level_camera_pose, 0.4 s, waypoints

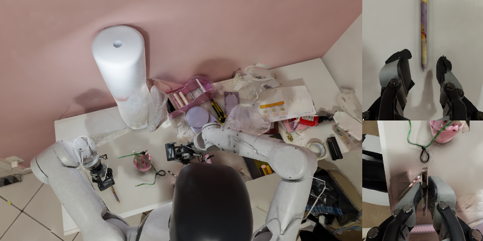R -3 1094 266, -61 78 -17, -16 9 98, 8. L -339 1247 179, 28 84 -46, -85 0 -52, 33. Camera 1303, 2 92 38, 100 -2 0
R499773317439578483484509598008 L415812295528584454415500448033

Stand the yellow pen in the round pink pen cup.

R475763319419559508519513597000 L415817293529583452415499448034
